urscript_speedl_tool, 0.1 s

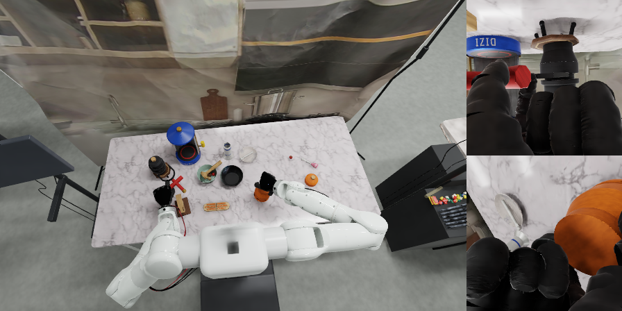R 142 1232 485, 5 100 4, 70 -1 -72, 60, tips -17 -115 208, -21 -188 196, -12 -132 120, 20 -127 119, 24 -145 107. L -378 1258 500, 33 62 71, -69 -36 63, 21, tips -10 141 207, -4 164 191, -15 134 118, 3 130 109, 11 131 104. Camera 1367, -2 88 48, 100 3 0

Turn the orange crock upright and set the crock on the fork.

speedl(in_tool([0.059, -0.090, -0.105, 0.00, -0.79, 0.32]), a=5) # right
rq_move(211) # right
set_thumb([0.000, 0.000, 0.000]) # right
set_index([0.000, 0.000, 0.000]) # right
set_middle([0.000, 0.000, 0.000]) # right
set_ring([0.000, 0.000, 0.000]) # right
set_little([0.000, 0.000, 0.000]) # right
speedl(in_tool([0.000, 0.000, 0.000, 0.00, 0.00, 0.00]), a=5) # left
rq_move(255) # left
set_thumb([0.000, 0.000, 0.000]) # left
set_index([0.000, 0.000, 0.000]) # left
set_middle([0.000, 0.000, 0.000]) # left
set_ring([0.000, 0.000, 0.000]) # left
set_little([0.000, 0.000, 0.000]) # left
